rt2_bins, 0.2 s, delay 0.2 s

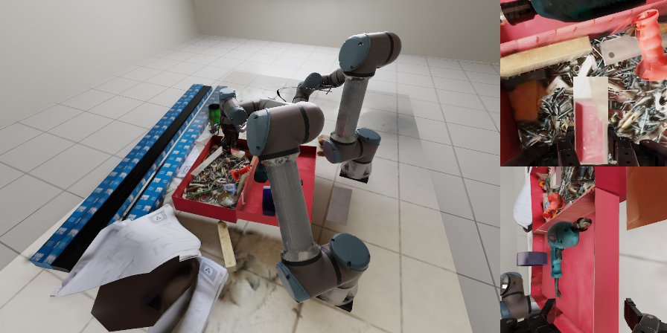R 341 -306 138, -14 83 -55, 2 -55 -84, 81. L 615 -96 107, 0 1 -100, 8 100 1, 40. Camera 110 769 872, 31 -68 -66, -91 -42 0

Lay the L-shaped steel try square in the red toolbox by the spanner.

0 128 128 128 128 128 128 17 128 128 123 128 128 128 255
